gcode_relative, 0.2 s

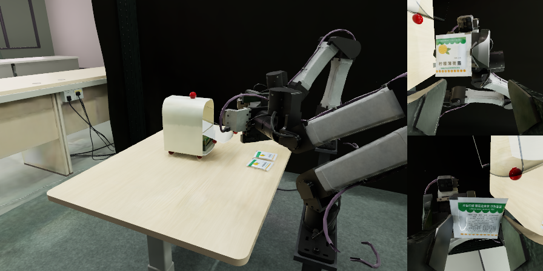R 246 10 164, 45 87 -19, -4 -19 -98, 66. L 204 88 205, 64 -77 -1, 1 0 100, 86. Camera 23 883 419, 40 -85 -34, -91 -42 0

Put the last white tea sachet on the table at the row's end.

T1 G91 G1 X0.6 Y10.4 Z-0.1 A0.9 B0.3 C0.2 S64.4
T2 G91 G1 X0.2 Y0.1 Z0.5 A0.0 B0.0 C0.0 S86.8
